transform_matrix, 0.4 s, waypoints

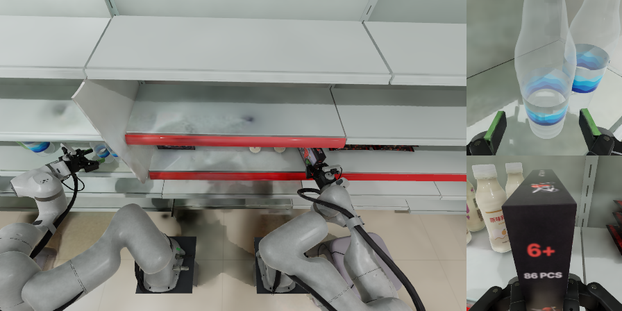R 414 -452 77, 96 24 -16, 24 -97 0, 33. L 434 625 74, 75 -53 -41, -58 -82 1, 86. Camera -179 -33 1054, 53 -2 -84, 0 -100 2
right matrix: 0.158 0.243 0.957 0.414 0.039 -0.970 0.240 -0.452 0.987 -0.001 -0.163 0.077; gripper: 0.033
left matrix: 0.337 -0.575 0.745 0.434 -0.231 -0.818 -0.527 0.625 0.913 0.005 -0.409 0.074; gripper: 0.086

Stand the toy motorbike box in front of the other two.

right matrix: 0.164 0.412 0.896 0.339 0.097 -0.911 0.401 -0.442 0.982 0.021 -0.189 0.080; gripper: 0.000
left matrix: 0.335 -0.578 0.744 0.386 -0.231 -0.816 -0.530 0.653 0.914 0.005 -0.407 0.082; gripper: 0.085
